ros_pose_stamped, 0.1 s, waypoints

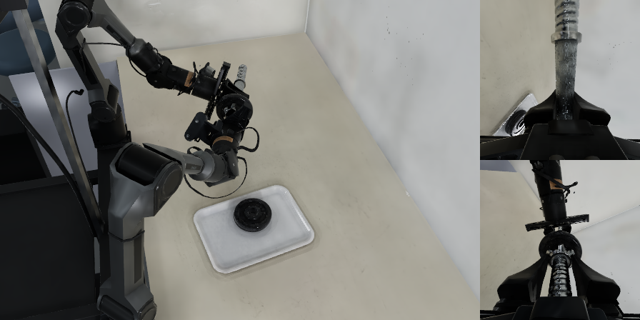R 302 108 216, 35 91 -22, 52 0 85, 45. L 347 196 189, 88 -35 -33, 37 8 92, 22. Camera 98 -745 994, 17 66 -73, 97 -25 0
right_pose: {position: {x: 0.3016, y: 0.1081, z: 0.2157}, orientation: {x: -0.333, y: -0.707, z: -0.623, w: 0.042}}
right_gripper: {position: 0.0446}
left_pose: {position: {x: 0.3474, y: 0.1957, z: 0.1892}, orientation: {x: 0.619, y: 0.528, z: 0.273, w: 0.513}}
left_gripper: {position: 0.0222}

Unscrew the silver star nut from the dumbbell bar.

right_pose: {position: {x: 0.3002, y: 0.1092, z: 0.2155}, orientation: {x: -0.110, y: -0.773, z: -0.607, w: -0.149}}
right_gripper: {position: 0.0327}
left_pose: {position: {x: 0.3468, y: 0.1935, z: 0.1912}, orientation: {x: 0.623, y: 0.521, z: 0.271, w: 0.516}}
left_gripper: {position: 0.0000}
